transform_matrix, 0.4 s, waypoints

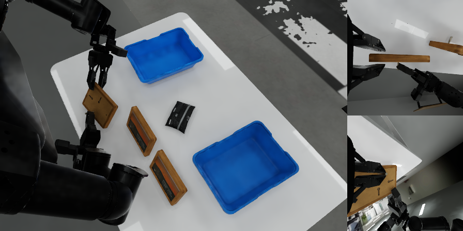R 152 172 50, 29 94 -16, 55 -3 83, 6. L 217 249 86, -56 -47 -69, -72 -14 68, 35. Camera 203 -455 934, 24 43 -87, 87 -50 -1
right matrix: -0.780 0.553 0.292 0.152 0.330 -0.033 0.943 0.172 0.532 0.832 -0.157 0.050; gripper: 0.006
left matrix: 0.415 -0.720 -0.556 0.217 -0.872 -0.139 -0.470 0.249 0.261 0.680 -0.686 0.086; gripper: 0.035

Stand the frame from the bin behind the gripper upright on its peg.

right matrix: -0.778 0.557 0.291 0.152 0.328 -0.036 0.944 0.171 0.536 0.830 -0.155 0.049; gripper: 0.019
left matrix: 0.415 -0.719 -0.557 0.217 -0.871 -0.137 -0.472 0.250 0.263 0.681 -0.683 0.086; gripper: 0.000
